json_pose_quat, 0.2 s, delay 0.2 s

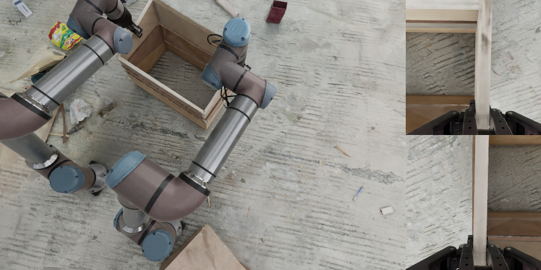R 795 -116 298, 27 -2 -96, 3 100 -1, 18. L 721 376 272, 27 0 -96, 2 100 0, 18. Camera 345 -234 1038, 16 10 -98, 54 -84 0
{"right": {"position": [0.795, -0.116, 0.298], "rotation": [0.135, 0.015, 0.991, -0.009], "gripper": 0.018}, "left": {"position": [0.721, 0.376, 0.272], "rotation": [0.134, 0.010, 0.991, 0.000], "gripper": 0.018}}

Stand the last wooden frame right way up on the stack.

{"right": {"position": [0.795, -0.117, 0.289], "rotation": [0.141, 0.015, 0.990, -0.011], "gripper": 0.000}, "left": {"position": [0.722, 0.372, 0.257], "rotation": [0.138, 0.013, 0.990, -0.009], "gripper": 0.000}}
